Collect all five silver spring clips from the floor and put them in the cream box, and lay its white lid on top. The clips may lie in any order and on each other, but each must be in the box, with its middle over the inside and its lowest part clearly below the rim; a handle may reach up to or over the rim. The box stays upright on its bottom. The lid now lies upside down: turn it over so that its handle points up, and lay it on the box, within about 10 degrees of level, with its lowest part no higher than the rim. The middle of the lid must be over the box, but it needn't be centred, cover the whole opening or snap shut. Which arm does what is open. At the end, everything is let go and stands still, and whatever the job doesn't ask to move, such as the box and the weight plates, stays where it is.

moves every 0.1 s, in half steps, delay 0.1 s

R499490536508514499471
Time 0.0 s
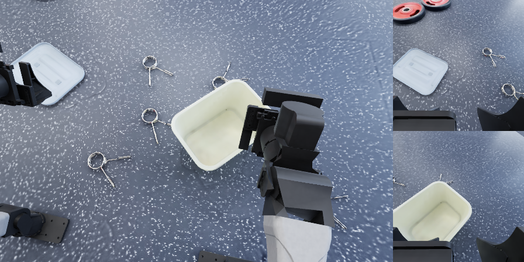C568 R538622294516568572598498480074 L389622327515568572598499481074

R497480573518528498471
R472480619521532499484
R455494648519532500505
R444506660516532499500
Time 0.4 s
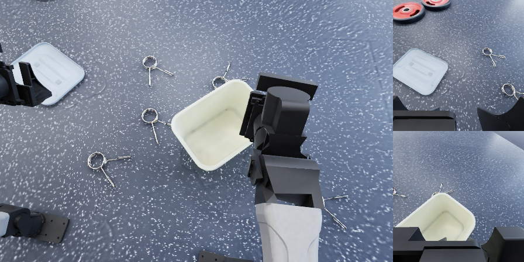C568 R534618305521561576597499474045 L389622327515568572598499481074

R444510660518532496500
R446508659521534495500
R448506659523534494500
R448522652521534493500
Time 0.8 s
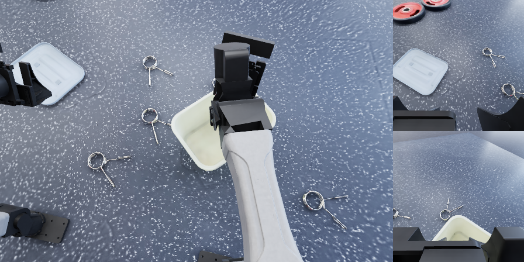C568 R522617331529554579594499466044 L389622327515568572598499481074

R448538646518534490500
R448564635511532490500
R446584630505530490500
R457604628506518500500
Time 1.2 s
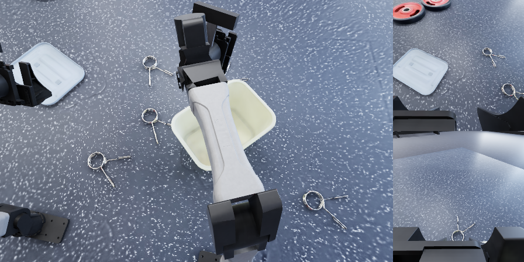C568 R511619356540543581589501455044 L389622327515568572598499481074

R464618626508506510500
R513662565485504511500
R550690517466504513500
R561690494460506513500
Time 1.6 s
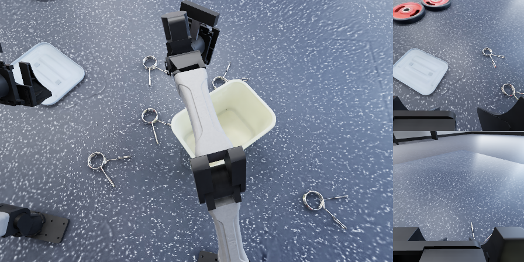C568 R505633373541542581588505453044 L389622327515568572598499481074

R553686495462506513500
R526680496464502512500
R502672493464498512500
R491646491470496510500
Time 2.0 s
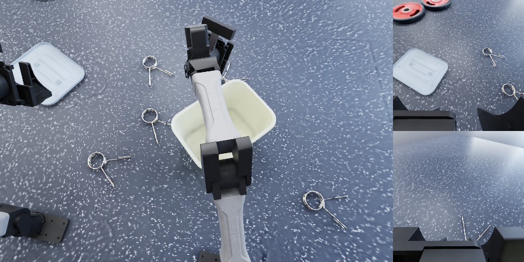C568 R516651374543552574585503448044 L389622327515568572598499481074

R492620490476498510500
R496602487477498508500
R497596486479500507500
R501596485479500505500
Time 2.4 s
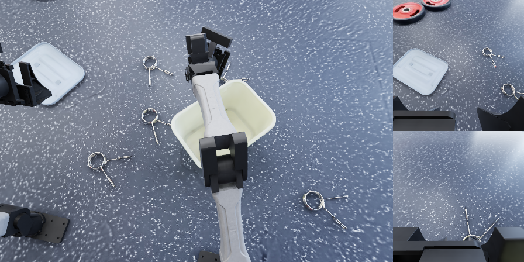C568 R513661375539558572586503450044 L389622327515568572598499481074

R504602482477502506500
R506594481478502503500
R508586478478502503500
R509576476480502503500
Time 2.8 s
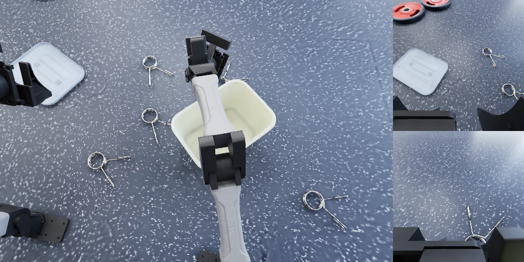C568 R513665376539559571586504450044 L389622327515568572598499481074

R509568478482502502500
R509568478482502502500
R509568478482502502500
R508564480482500502500
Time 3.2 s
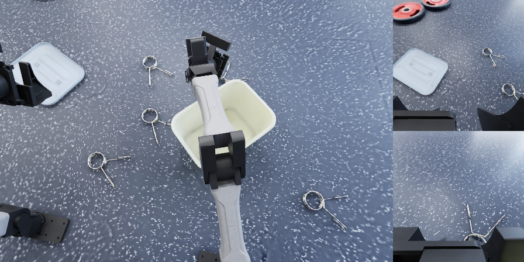C568 R513667375539560570586503450044 L389622327515568572598499481074

R505552484485500501500
R501526489492500501500
hold
R495484504
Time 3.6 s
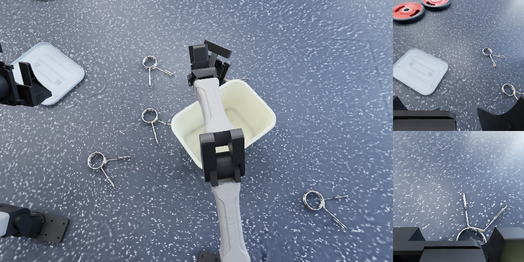C568 R515676372539566564586499449044 L389622327515568572598499481074

R495486504
R495486504
R497486503
R497486503
R497486503
R497486503
R497486503
R499486504
R501488504
R499488504
R499488504
R499488504
R499488504
R499488504
R499488504503500501460 L524514477499532503471
R499488504504500501460 L549528452499566504471
R497488505503500501470 L563554418498592507483
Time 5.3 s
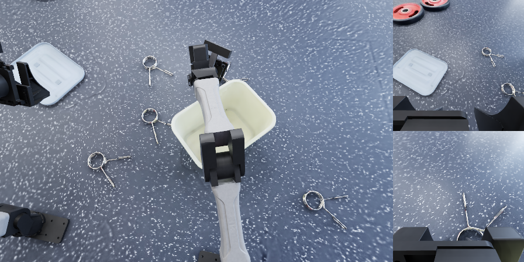C568 R515676372539566564586499449020 L390622326518568571597500476051

R497490503503498501491 L570584388492604509505
R504452505511506494494 L573598378493608511500
R510412505519514487494 L574600376493610511500
R495368485523516482494 L572604368495614510500
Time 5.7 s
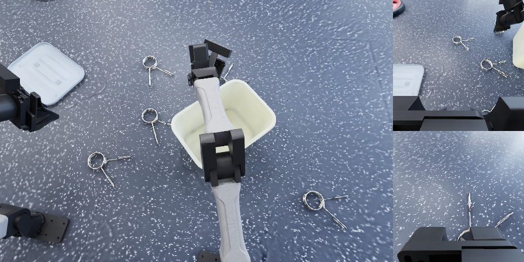C568 R514674373539566565586500449007 L399631313545569557577504436046

R477336461525518475494 L567606361495614510500
R458330438519514475494 L568604387501600508500
R449340429511510477494 L568596418510584505500
R464346430513510481494 L550616441504558505500
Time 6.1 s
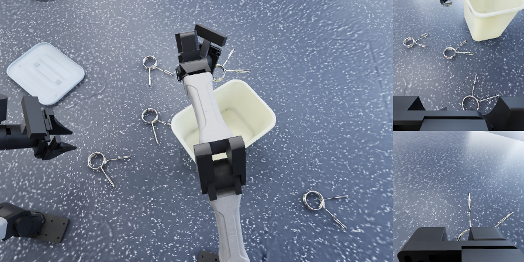C568 R509649369545554571584501446007 L409645297564572529535507406046

R486352433512514485494 L535636454497538505500
R507360420517520488494 L518632465492522507500
R517362406524522490494 L507618470488514508500
R529410372518524492494 L505584484494508506500
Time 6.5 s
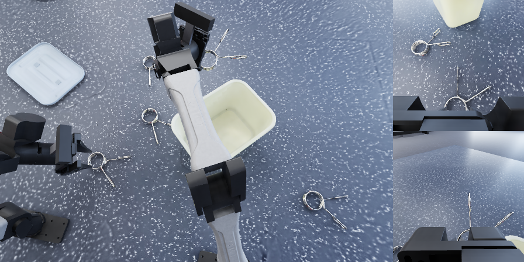C568 R502623360548544576583504445007 L414663288565575514516505401046

R526458356515522495494 L503564491497506503500
R520532365504514501494 L499552485495506504500
R517584380496508506494 L493548479492504507500
R509630408485496511494 L490540478492504507500
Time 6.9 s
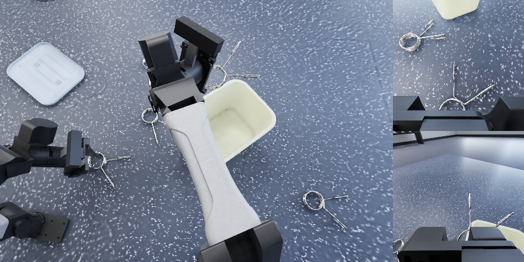C568 R506615335552541575580506441007 L415670288565575512514504401046

R499654429479484518494 L490534478492504507500
R493666454472472522494 L489532479492504507500
R492670469468466525494 L489532479492504507500
R506656487470472523494 L490530478492504507500
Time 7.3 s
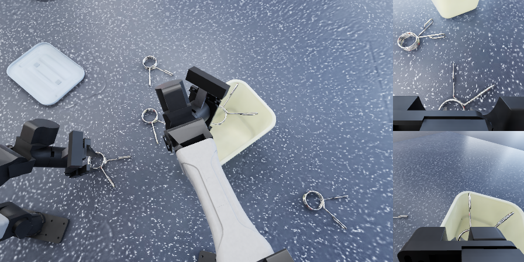C568 R507639320544556571584503446007 L415671288565576511513504401046

R514644491472476516494 L490530478492502507500
R510620499478480510494 L491526480493502504500
R505614503480484504494 L492516488495502504500
R504608499480488498494 L497506497
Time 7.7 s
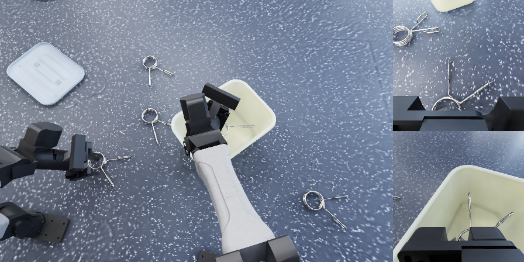C568 R510655317531567567588506453007 L414674285563577508512500401046

R507598496482492496494
R509582491485494494494
R513572487485496494494
R513562489487498494494
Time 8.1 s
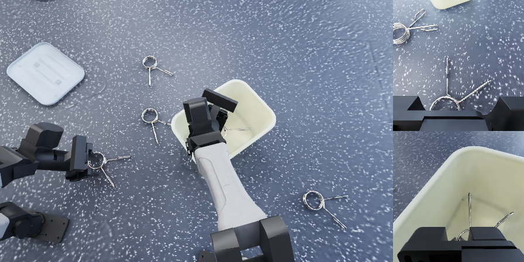C568 R509663317528570565589506456007 L414675285563578507512500401046

R514556491487498494494
R514554491487498494494
R513554489487498492494
R513556489487498492494
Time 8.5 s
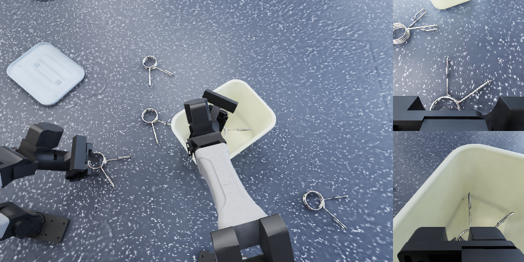C568 R509663317527570565589506456007 L414675285563578507512500401046

R513556489487498492494
R513550487487498494494
R511530490492500494494
R506506498
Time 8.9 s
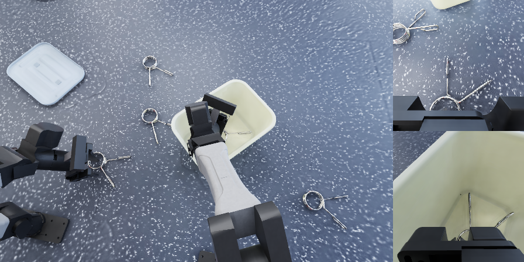C568 R510670315529574561590501456007 L414675285563578507512500401046

R499494504
R499494504
R501496502
R501496502
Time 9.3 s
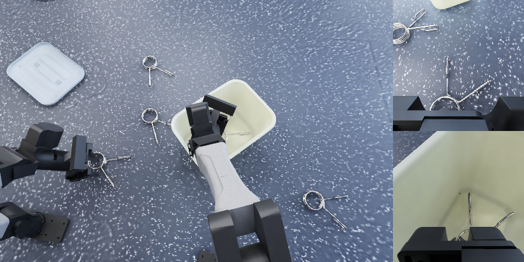C568 R511670315529574561590500457007 L414675285563578507512500401046

R501496502
hold
hold
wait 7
R504496482491500499539
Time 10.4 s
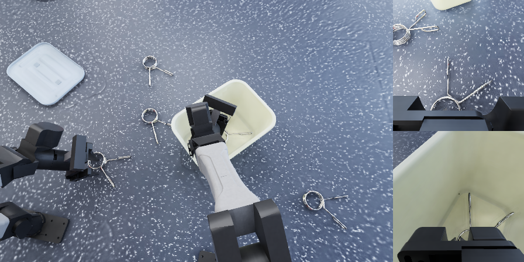C568 R511670316530573561590500456007 L414675285563578508512500401046

R511494463482500496539
R510452454477498495534
R509410451475498496512
R497354465484490497500
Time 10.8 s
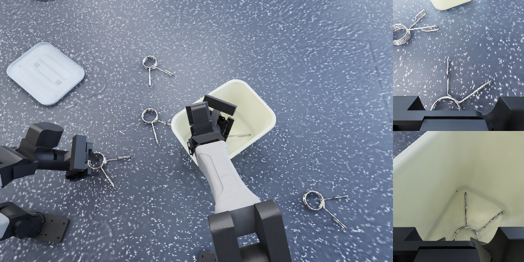C568 R512669313531576557590496456047 L414675285563578508512500401046

R487320475492482501500
R458322474494462502500
R428342467492446503500
R387380470488430502500
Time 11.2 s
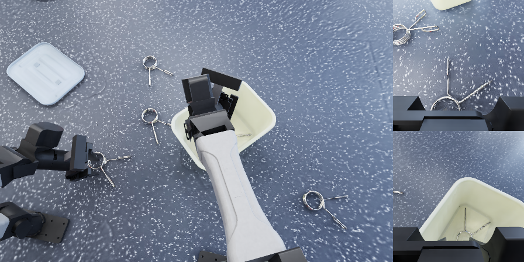C568 R510639317528572564593498462045 L414675285563578508512500401046

R356402479487422504500
R337446498484420503500
R328492515482420502500
R328562522473424496500
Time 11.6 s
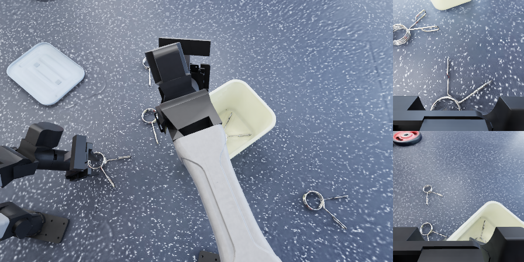C568 R488616321503566575600501495045 L414675285563578508512500401046

R334602522468428494500
R348626513468434492500
R360632509468438492500
R373634517477448495500
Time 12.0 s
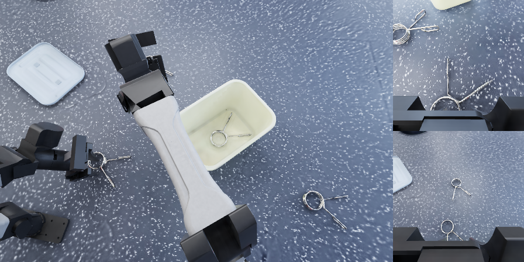C568 R464628329483573566596498527045 L414675285563578507512500401046

R380634532485458499500
R416646520485472499500
R442650511485480501500
R467632496485486501500
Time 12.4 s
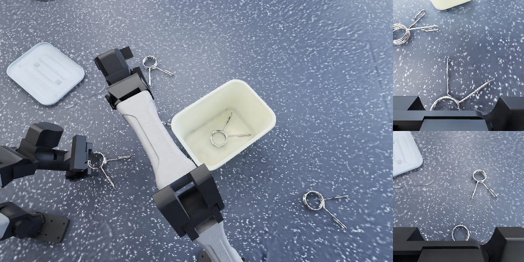C568 R449650334476579556590497543045 L414675285563578507512500401046

R479622488485490501500
R483602487487490500500
R485590486488492502500
R486580484488492502500
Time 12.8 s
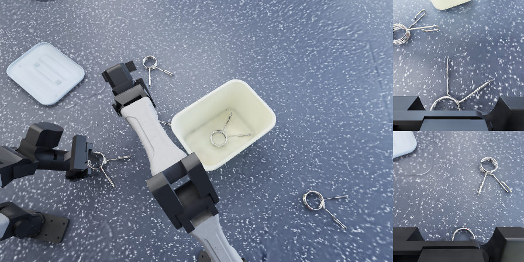C568 R448664334477581553590497544045 L414675285563578507512500401046

R489578479485492501500
R489566479485492501500
R490556476485492501500
R490546476488492502500
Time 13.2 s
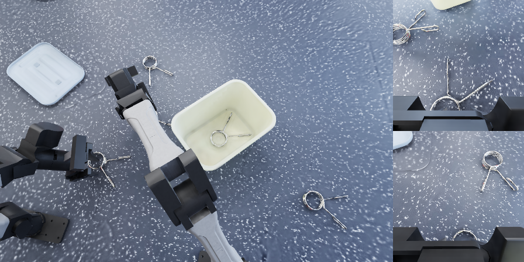C568 R448669334477582552590497544045 L414675285563578507512500401046

R490540476488492502500
R490540476488492502500
R490536478488492502500
R491534480490494501500
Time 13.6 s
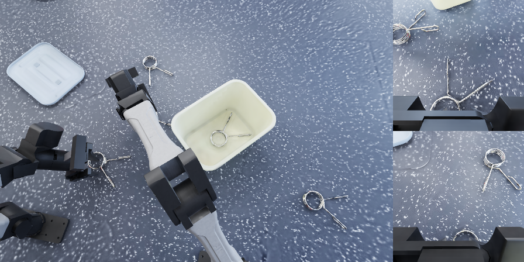C568 R448671334476582551589498545045 L414675285563578507512500401046

R494528483491496499500
R496518489494498500500
R496504495
R499496496
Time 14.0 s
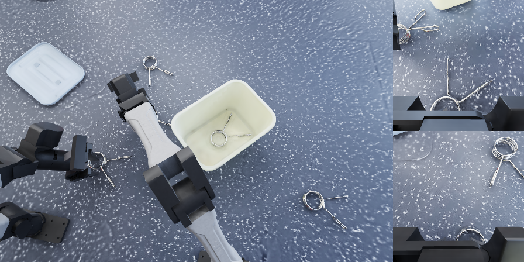C568 R447675332475584547588500547045 L414675285563578507512500401046

R502496499
R502496499
R502496499
R502496499
R502496499
R502496499
R502496499
R502496499
R502496499
R502496499
R502496499
R502496499
R502496499
R502496499
R499496498500500500460
R496496495500498500460
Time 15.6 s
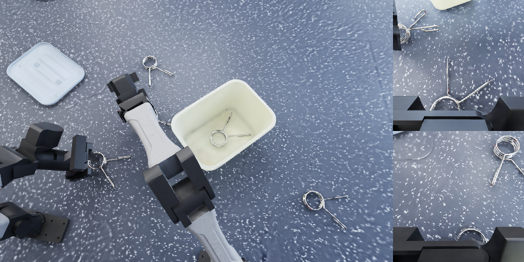C568 R447675331474585547588500547038 L414675285563578507512500401046

R497496497502498499469
R497496497502500499491
R505470484497492497500
R511444469492482494500
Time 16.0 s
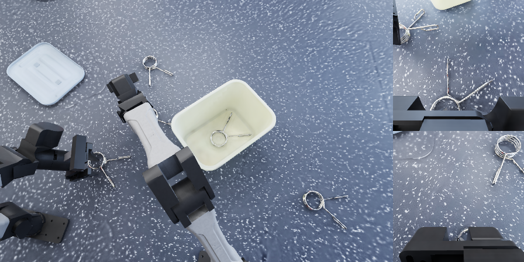C568 R446675331474585546588501548005 L414675285563578507512500401046

R513388468497472499500
R510332473504466505496
R510280486515464514496
R512246498527464523496
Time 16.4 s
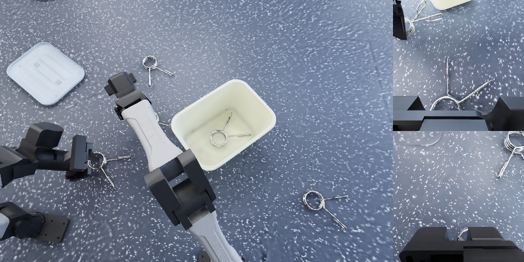C568 R448669325474589537583501556005 L414675285563578507512500401046

R531244498529470524496
R550262492528476522496
R577288495530490520496
R595308494531500517496
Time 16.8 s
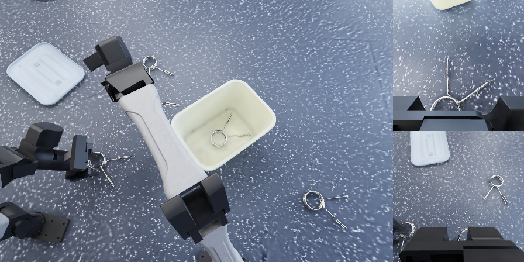C568 R450634326459579544575502566005 L414675285563578507512500401046

R623356478525514513496
R644390469524522509496
R653442459521528506496
R647474474523530505496
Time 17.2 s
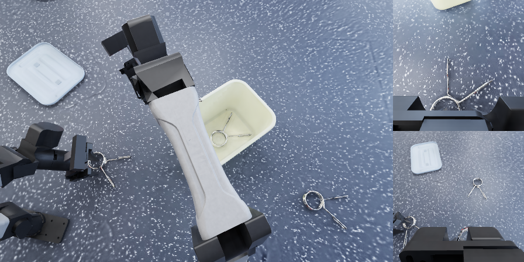C568 R470618320460576552580501559005 L414675285563578507512500401046

R635514501525530504496
R628538524528530503496
R608568552528524501496
R591586571527518499496
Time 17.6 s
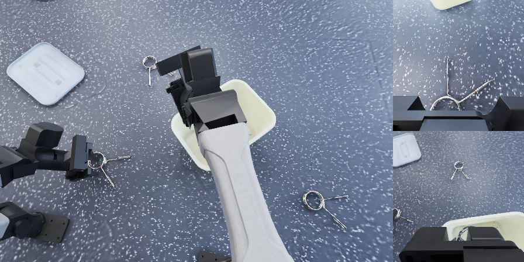C568 R493628312470577556589502545005 L414675285563578507512500401046

R572598583525508498496
R563608587520502497496
R549610578514500497496
R542610564509498497496
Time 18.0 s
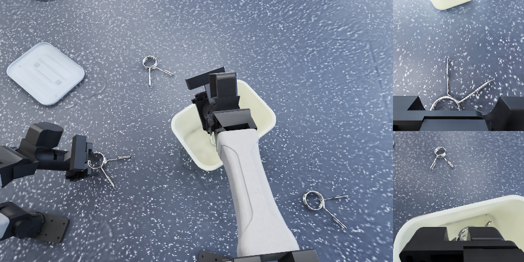C568 R505648317476578557593501537005 L414675285563578507512500401046

R529582547510496499496
R523558545513496500496
R518536540515496501496
R513530534513498500496
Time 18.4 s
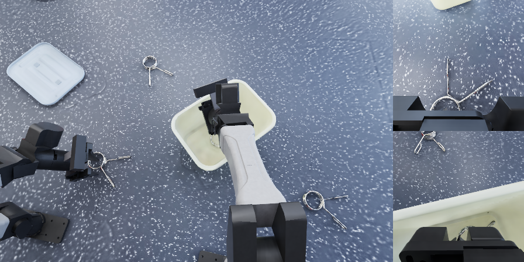C568 R509664319477581554593501537005 L414675285563578507512500401046

R511520526511498501496
R510514522511498501496
R510506524511498501496
R510504522511498501496
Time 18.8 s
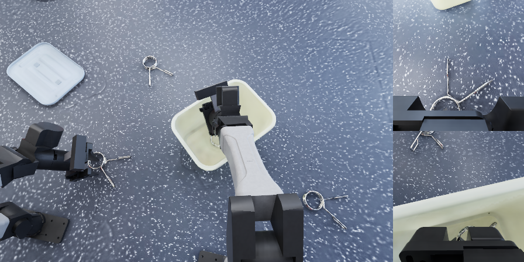C568 R509668320477581554593501537005 L414675285563578507512500401046

R510502522511498501496
R510502522511498501496
R510502522509498501496
R510502522509498501496
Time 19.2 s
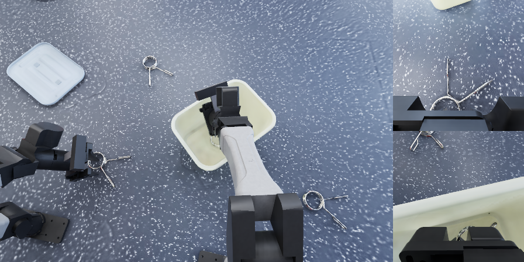C568 R509668320477581554593501537005 L414675285563578507512500401046

R509500520508498499496
R505498515506498500496
R501498510
R499498504
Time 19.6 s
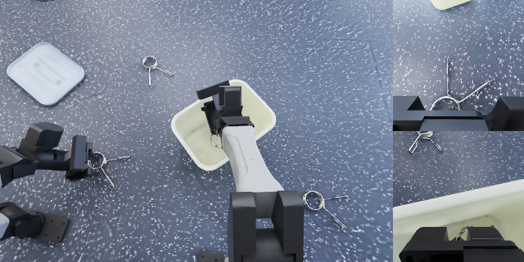C568 R511668322477579557593500538005 L414675285563578507512500401046

hold
hold
hold
R500498481489500499540 L499500498500500500460
